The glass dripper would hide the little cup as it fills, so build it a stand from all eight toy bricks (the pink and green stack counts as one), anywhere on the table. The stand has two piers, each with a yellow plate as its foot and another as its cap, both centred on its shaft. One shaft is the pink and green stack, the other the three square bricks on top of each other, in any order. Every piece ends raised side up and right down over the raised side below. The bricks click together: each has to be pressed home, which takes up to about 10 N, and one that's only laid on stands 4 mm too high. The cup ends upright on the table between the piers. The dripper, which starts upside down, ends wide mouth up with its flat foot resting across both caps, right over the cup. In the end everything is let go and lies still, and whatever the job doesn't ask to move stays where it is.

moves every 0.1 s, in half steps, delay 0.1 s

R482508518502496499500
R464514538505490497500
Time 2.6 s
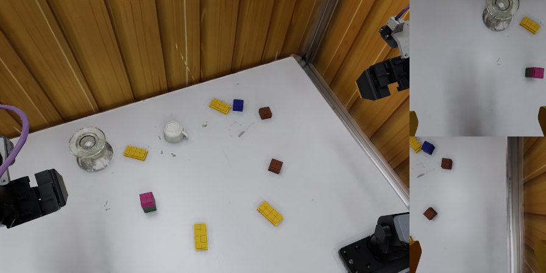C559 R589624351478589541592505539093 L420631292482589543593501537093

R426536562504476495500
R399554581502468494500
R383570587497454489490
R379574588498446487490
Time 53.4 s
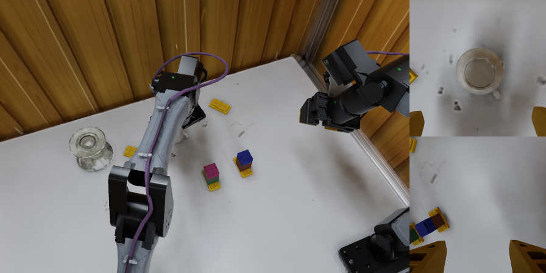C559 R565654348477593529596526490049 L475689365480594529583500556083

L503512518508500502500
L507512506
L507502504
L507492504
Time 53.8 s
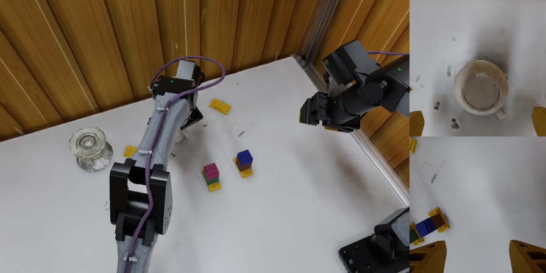C559 R565654348477593529596526490049 L475694364479594528583502556083

L509474511508502500500
L509470513509502498500
L507470510508502500500
L510470509508500500500
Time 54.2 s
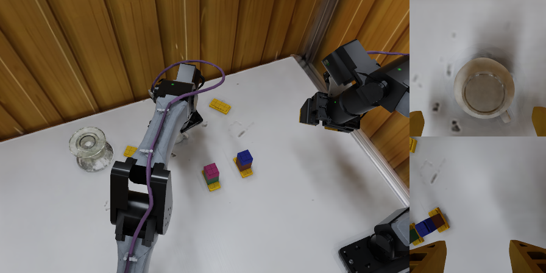C559 R565654348477593529596526490049 L475695365479594528583502556083

L507470510508500500500
L507470510507500498500
L504476507507500498500
L504486501
L502496494
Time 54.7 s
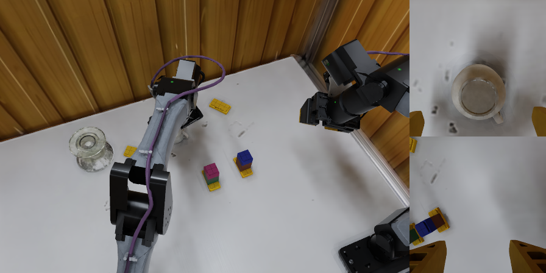C559 R565654348477593529596526490049 L475692367479593531583499556083

L502494494
L502496494
L501494496
L502494499
L502494501
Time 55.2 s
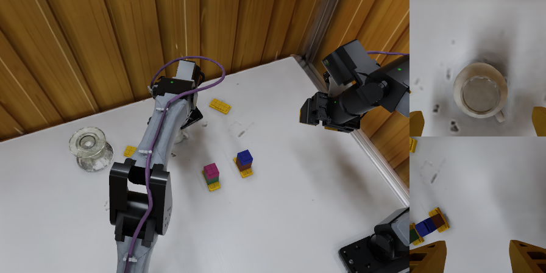C559 R565654348477593529596526490049 L475691366479593531583500556083

hold
hold
hold
hold
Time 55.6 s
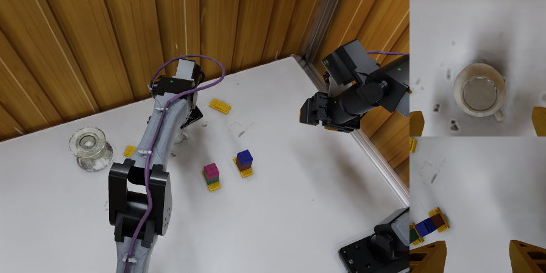C559 R565654348477593529596526490049 L475691366479593531583499556083

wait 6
L500510506
L498516514
L498526522
L498536529504500499500
L495560524
L494588515
L494596505491500502500
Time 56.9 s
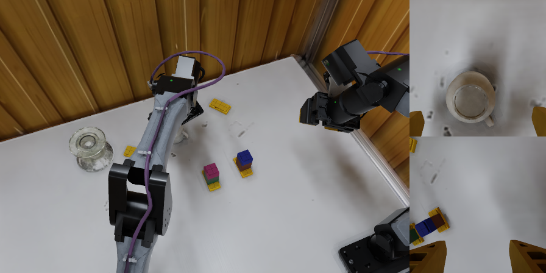C559 R565654348477593529596526490049 L475692370480591536583496556083

L495594503491500502500
L494588500491502502500
L492584498489500501500
L492576498489500501500
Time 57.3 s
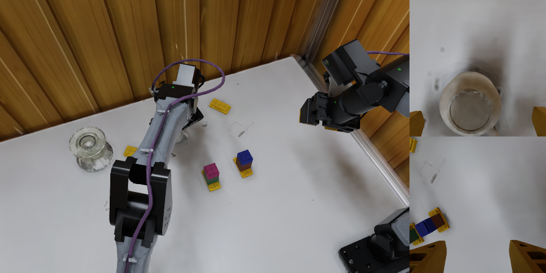C559 R565654348477593529596526490049 L475697369480592535583496556083

L494568498491502502500
L495566496489502501500
L495564494489502503500
L495556496491502502500
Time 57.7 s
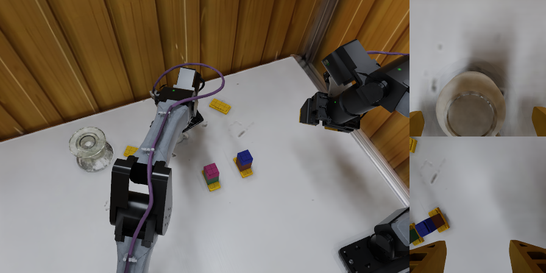C559 R565654348477593529596526490049 L475698369480592535583496556083

L495554496491502502500
L493554496489500501500
L495550496491500502500
L496544499491502502500
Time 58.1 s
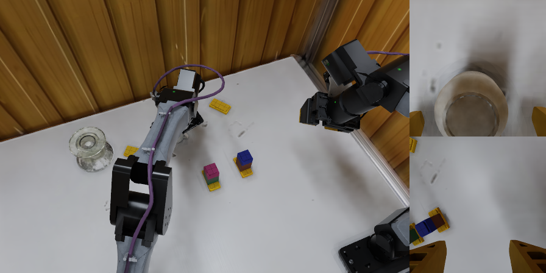C559 R565654348477593529596526490049 L475702369480592533583498556083

L496528501
L497508503
L498492508
L498488508
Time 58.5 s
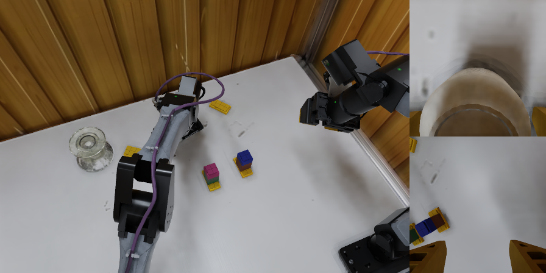C559 R565654348477593529596526490049 L475706368479593530583500555083

L498490506
L496496499
L498498499
hold
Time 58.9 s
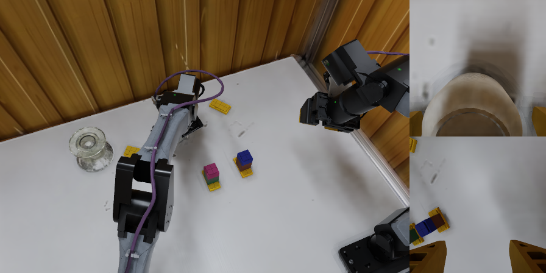C559 R565654348477593529596526490049 L475705369480593531583499556083

hold
hold
L501500498500500500460
L501500498500498500460
L501500498500498500460
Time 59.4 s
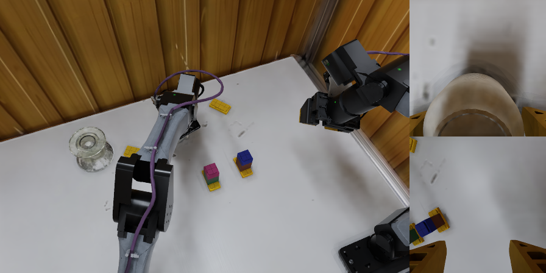C559 R565654348477593529596526490049 L475705369480593531583499556060

L501500498500498500460
L501498498500498500460
L501500498500500500460
R466492515507486512500 L499484496498500501490
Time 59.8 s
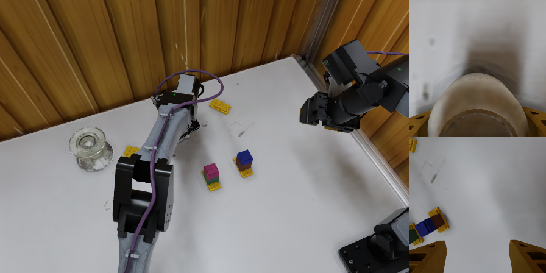C559 R565654348477593529596526490049 L475705369480593531583499556060

R433484529516474523500 L498468491
R380474547532450540500 L501442498500500500490
R340466556545430555500 L502424507504500499490
R326466548554416559508 L517406534527492472490
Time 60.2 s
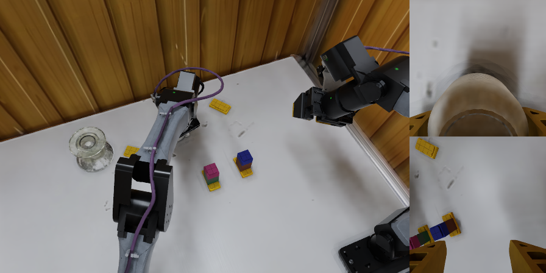C559 R556651354462585535592538507049 L475700370480593532583498555060

R327468536558408558508 L531404557545486444490
R343460519562408558511 L533396553556482420490
R352450509569408557507 L530362563573482407490
R365442492576408555511 L532328555583486399490
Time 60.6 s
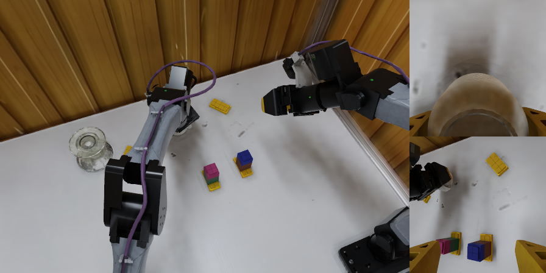C559 R536651359431564533571551549063 L478697372501591542573470561060

R375438480580408554508 L537304550590494397490
R391438466583410553511 L545296523592506398490
R402440457584412554507 L549294497593516400490
R417444443589414553510 L547300453592530406490
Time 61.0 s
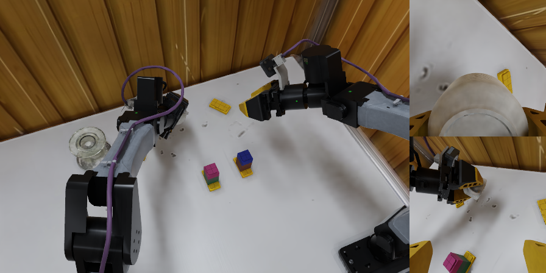C559 R522647359409538519535541584077 L482682372533566568543426551060

R426448433591416553507 L544298421592540412490
R439456422593418552508 L539308386588546426490
R448460414595420552505 L536318361585550437490
R458476409594424550500 L532344361573546455490
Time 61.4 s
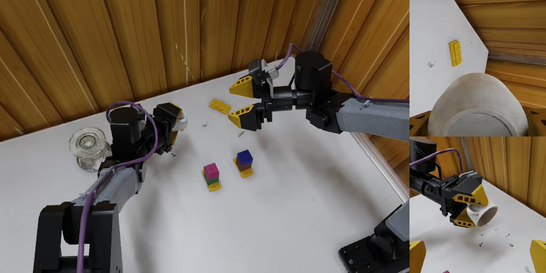C559 R512644352401512493493503600088 L487667354562525575510403524060

R463488406592428548500 L528370368563542468490
R462506416576440539500 L521394400549530481490
R460518428560450532500 L517418420538522490490
R456508444539466522500 L520428452532516497490
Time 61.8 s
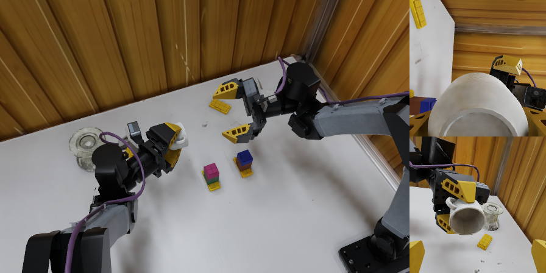C559 R507648344404502472473474593088 L490659342571508570500401512060

R451494455527478516500 L522438473530510498490
R459482461519484512500 L519446485525508499490
R468484466514486508500 L517452486523506500490
R479496477509490505500 L515458485520506502490
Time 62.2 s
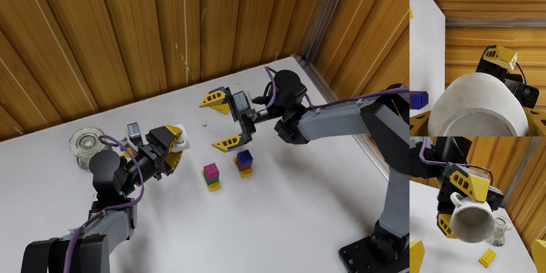C559 R501646339407500464467463587088 L490656340573505569499400508060

R488504484506492502500 L513460485520506502490
R491508487504494501500 L515460485520506502490
R491506487502494501500 L515460485520506502490
R491506487502494501500 L513462485518506501490
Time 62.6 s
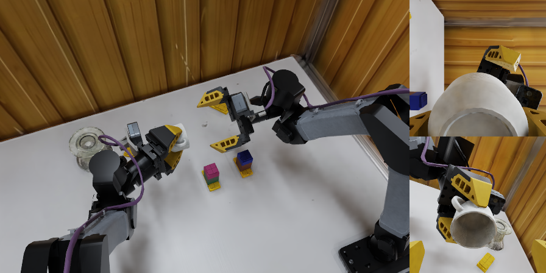C559 R501646339407500464467462586088 L491655340573503568499400506060

R491506487502494501500 L510468486515504500490
R493504488502494501500 L507480492510502501490
R496500491 L503494497
R500498494
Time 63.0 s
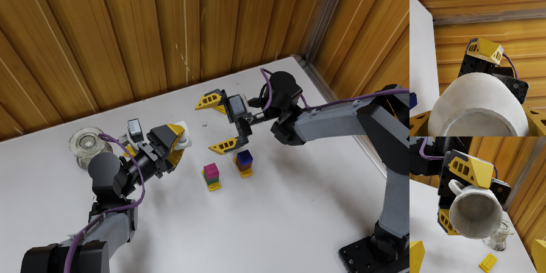C559 R499647338407500463466462586088 L492650338574499567500400498060

R501498496 L499506502
R501500496 L498506501
L498506501
L498506501
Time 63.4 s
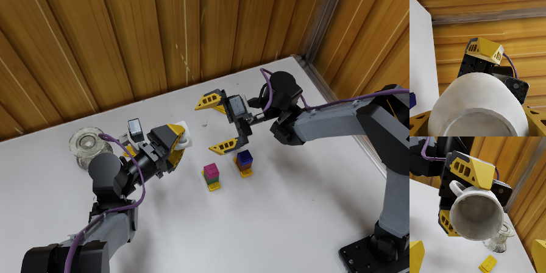C559 R500647338408500462465461585088 L492650338574499567500400498060

L498506501
L498504501
L499504502
L499504502
L499504502
R488500497 L499504502
R476500495498504499500 L499504502
R467498491 L499504502
R462498493 L499504502
